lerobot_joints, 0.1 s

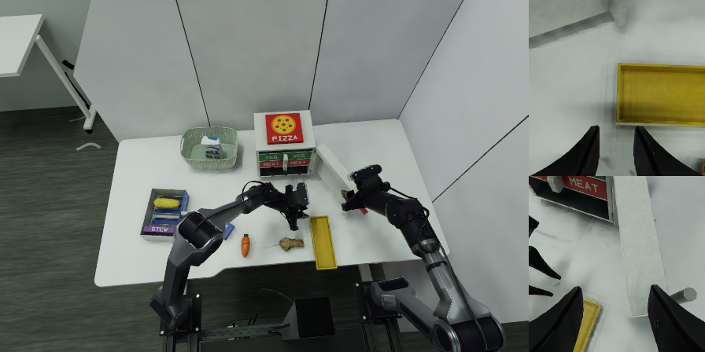R joints 7 59 -43 14 39 -23, 277 -235 229, 62 25 -74, 37 -93 0, 47. L joints -46 121 -79 -53 35 85, 282 -110 66, 0 -63 -77, -100 -1 0, 24. Camera -99 32 1038, 48 -1 -88, -7 -100 -2
{"right_j1.pos": 6.6, "right_j2.pos": 58.9, "right_j3.pos": -43.4, "right_j4.pos": 14.0, "right_j5.pos": 39.5, "right_j6.pos": -22.7, "right_grip.pos": 47, "left_j1.pos": -46.0, "left_j2.pos": 121.3, "left_j3.pos": -79.2, "left_j4.pos": -52.8, "left_j5.pos": 35.0, "left_j6.pos": 85.1, "left_grip.pos": 24}

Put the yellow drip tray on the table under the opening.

{"right_j1.pos": 6.6, "right_j2.pos": 58.9, "right_j3.pos": -43.3, "right_j4.pos": 13.9, "right_j5.pos": 39.5, "right_j6.pos": -22.6, "right_grip.pos": 47, "left_j1.pos": -46.3, "left_j2.pos": 121.1, "left_j3.pos": -79.5, "left_j4.pos": -53.1, "left_j5.pos": 35.6, "left_j6.pos": 85.2, "left_grip.pos": 23}
